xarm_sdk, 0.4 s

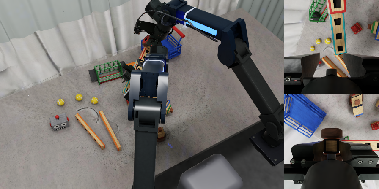R 557 -122 201, 35 8 -93, -62 77 -17, 31. L 433 62 189, 54 33 -77, -62 -46 -64, 48. Camera -169 354 1037, 51 -29 -81, -51 -86 -1
right.set_servo_cartesian([556.7, -122.3, 200.6, -169.9, 18.6, -138.0])
right.set_gripper_position(314)
left.set_servo_cartesian([433.4, 61.9, 188.6, -140.5, -2.6, -55.6])
left.set_gripper_position(491)

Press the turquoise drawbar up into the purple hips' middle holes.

right.set_servo_cartesian([560.7, -122.7, 205.3, -169.5, 19.5, -138.3])
right.set_gripper_position(0)
left.set_servo_cartesian([431.7, 45.5, 181.9, -133.0, -8.2, -52.4])
left.set_gripper_position(482)
